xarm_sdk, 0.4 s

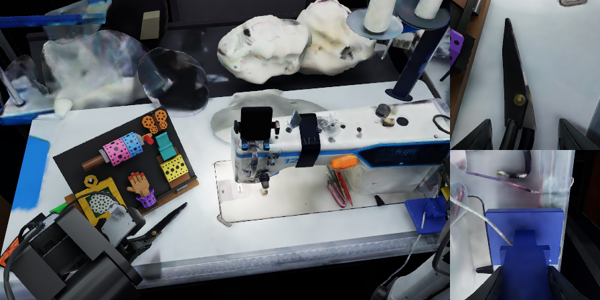R 214 -416 116, 0 0 -100, -100 1 0, 32. L 242 257 43, 40 -65 -65, -84 -53 2, 48. Camera -95 109 820, 58 -7 -81, -13 -99 0
right.set_servo_cartesian([213.5, -416.2, 116.2, 179.7, 0.0, -90.4])
right.set_gripper_position(277)
left.set_servo_cartesian([241.8, 256.9, 43.4, 178.6, -49.7, -56.6])
left.set_gripper_position(412)

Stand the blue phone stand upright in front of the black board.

right.set_servo_cartesian([199.5, -341.8, 137.8, 180.5, -0.2, -89.1])
right.set_gripper_position(158)
left.set_servo_cartesian([222.3, 284.3, 71.6, 176.9, -47.6, -46.4])
left.set_gripper_position(416)
